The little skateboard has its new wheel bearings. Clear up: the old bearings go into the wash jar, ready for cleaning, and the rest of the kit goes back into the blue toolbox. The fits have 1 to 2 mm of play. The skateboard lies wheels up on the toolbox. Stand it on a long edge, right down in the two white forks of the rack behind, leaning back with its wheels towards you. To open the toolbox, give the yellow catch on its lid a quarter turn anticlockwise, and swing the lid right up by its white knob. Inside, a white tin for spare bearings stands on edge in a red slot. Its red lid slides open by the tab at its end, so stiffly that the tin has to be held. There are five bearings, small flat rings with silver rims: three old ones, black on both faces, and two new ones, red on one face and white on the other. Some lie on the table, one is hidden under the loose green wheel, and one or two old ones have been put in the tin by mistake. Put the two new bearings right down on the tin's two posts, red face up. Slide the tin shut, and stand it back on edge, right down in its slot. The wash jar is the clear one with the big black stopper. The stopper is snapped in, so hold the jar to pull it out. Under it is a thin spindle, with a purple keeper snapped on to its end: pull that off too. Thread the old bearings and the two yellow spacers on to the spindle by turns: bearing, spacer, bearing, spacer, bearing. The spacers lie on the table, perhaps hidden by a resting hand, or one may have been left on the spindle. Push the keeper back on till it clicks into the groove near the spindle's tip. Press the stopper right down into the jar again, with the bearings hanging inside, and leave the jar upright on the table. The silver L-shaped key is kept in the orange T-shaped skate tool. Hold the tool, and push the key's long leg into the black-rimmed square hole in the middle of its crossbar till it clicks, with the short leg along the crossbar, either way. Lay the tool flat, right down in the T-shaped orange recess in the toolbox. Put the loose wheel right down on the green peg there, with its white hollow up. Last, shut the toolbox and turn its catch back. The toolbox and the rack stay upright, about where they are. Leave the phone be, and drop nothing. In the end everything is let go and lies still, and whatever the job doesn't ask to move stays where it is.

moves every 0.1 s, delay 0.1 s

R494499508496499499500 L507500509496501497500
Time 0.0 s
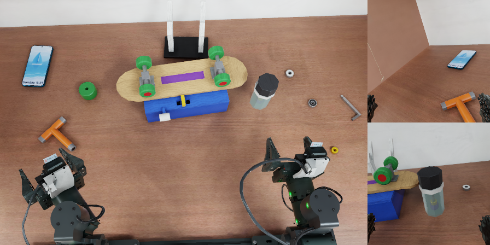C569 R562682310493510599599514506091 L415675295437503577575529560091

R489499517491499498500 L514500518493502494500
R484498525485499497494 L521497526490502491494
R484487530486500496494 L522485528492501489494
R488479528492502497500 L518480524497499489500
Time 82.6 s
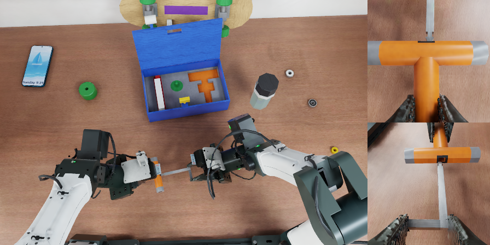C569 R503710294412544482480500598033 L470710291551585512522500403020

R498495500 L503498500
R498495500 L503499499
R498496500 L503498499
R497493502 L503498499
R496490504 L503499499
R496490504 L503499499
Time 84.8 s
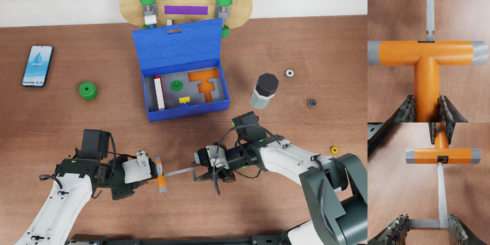C569 R505708293412543479478502598033 L472709290555583511521499402020

R505499510503501501490 L495503501500499504490
R504500510 L495503501500499504490
R505501510 L495503500500499503490
R505501510 L497502500
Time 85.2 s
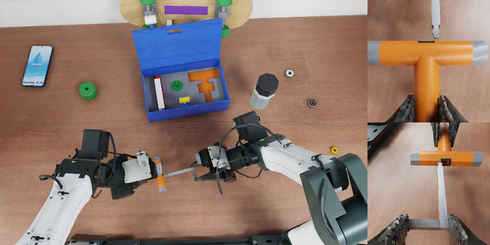C569 R505707293412542479477500597033 L472709291553584511521500402020

R505501510 L498501500
R503502508
R502503504
R501504502
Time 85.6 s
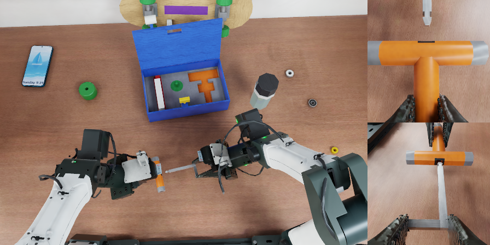C569 R506707295411542481478498598033 L471710291552584512522500402020

R501503500
R501502500
hold
hold
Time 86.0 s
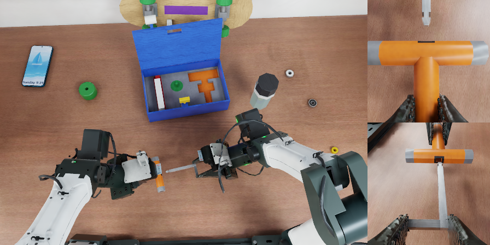C569 R507707295411542481479499598033 L471710291552584512522500402020

R499504500
R498507500
R498507500
R499505498
R500503497
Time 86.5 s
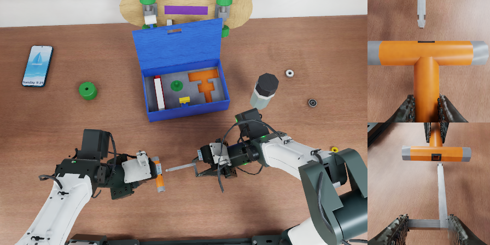C569 R506709296411542482479497598033 L471710291552584512522500402020

R500503496
R500503496
R500503496
R500503496
R500503496
R501503496
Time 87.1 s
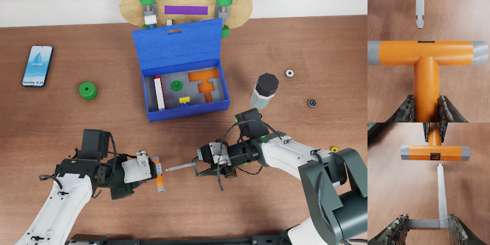C569 R506709297411543482479497598033 L471710291552584512522500402020

R501502497
R500501498
hold
hold
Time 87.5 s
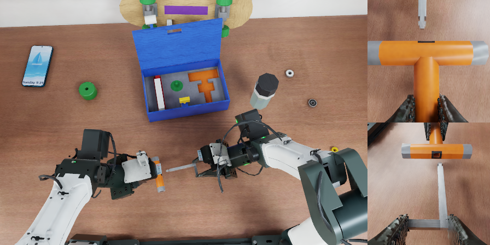C569 R506709296411543482480499598033 L471710291552584512522500402020

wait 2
R497499498
R494498496
R495498495
R494497496
